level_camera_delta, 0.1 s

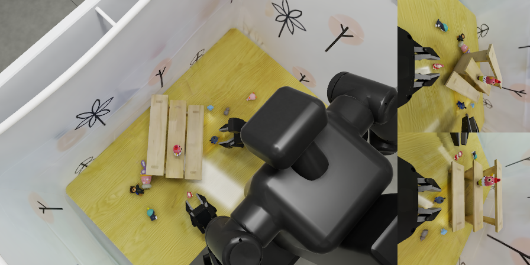R 86 1259 269, -70 71 3, 4 0 100, 44. L -23 1279 34, -45 61 66, 82 -1 57, 37. Camera 1349, 0 98 22, 100 0 0

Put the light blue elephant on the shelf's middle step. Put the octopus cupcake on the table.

R500500500500500500501 L500500500500500500501
